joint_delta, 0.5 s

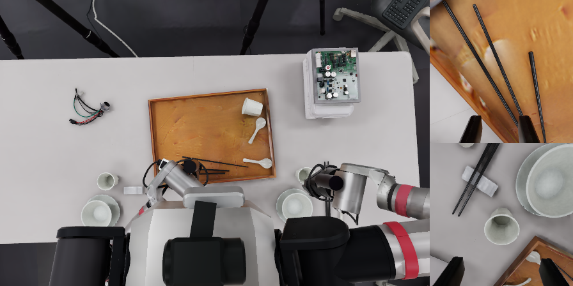R joints -31 -103 81 -134 -32 37 132, 104 -365 155, 0 0 -100, -54 84 0, 79. L joints -1 8 -41 -115 -6 92 -15, 122 66 76, 1 -3 -100, 90 -43 2, 35. Camera 187 -27 1106, 5 0 -100, -2 -100 0

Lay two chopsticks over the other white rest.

R500500500500500500500501 L448431483654464450236499
